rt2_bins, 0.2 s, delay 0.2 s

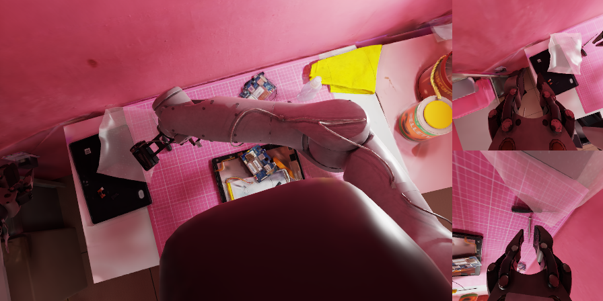R 428 100 57, 11 19 -97, 90 39 18, 19. L 384 424 218, 66 -24 -71, -34 -94 0, 21. Camera 189 13 1015, 15 -4 -99, -27 -96 0

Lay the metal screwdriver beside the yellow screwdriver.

0 130 124 125 125 128 126 213 128 128 128 128 128 128 210
